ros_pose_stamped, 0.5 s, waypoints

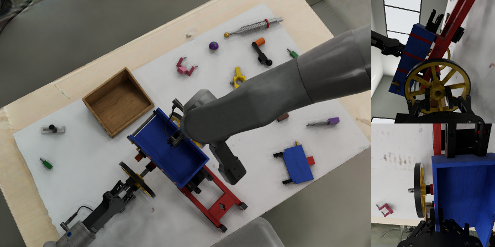R 430 -68 136, 26 7 -96, -27 96 0, 5. L 397 88 62, 26 -96 0, -23 -6 -97, 26. Camera 189 64 1038, 27 -16 -95, -51 -86 0
right_pose: {position: {x: 0.4305, y: -0.0679, z: 0.1359}, orientation: {x: -0.136, y: 0.981, z: 0.017, w: 0.137}}
right_gripper: {position: 0.0049}
left_pose: {position: {x: 0.3968, y: 0.0882, z: 0.0617}, orientation: {x: -0.177, y: 0.684, z: -0.708, w: 0.009}}
left_gripper: {position: 0.0263}

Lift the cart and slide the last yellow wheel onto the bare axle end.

right_pose: {position: {x: 0.4298, y: -0.0676, z: 0.1355}, orientation: {x: -0.135, y: 0.982, z: 0.011, w: 0.135}}
right_gripper: {position: 0.0000}
left_pose: {position: {x: 0.3997, y: 0.0749, z: 0.0621}, orientation: {x: -0.176, y: 0.684, z: -0.708, w: 0.010}}
left_gripper: {position: 0.0127}
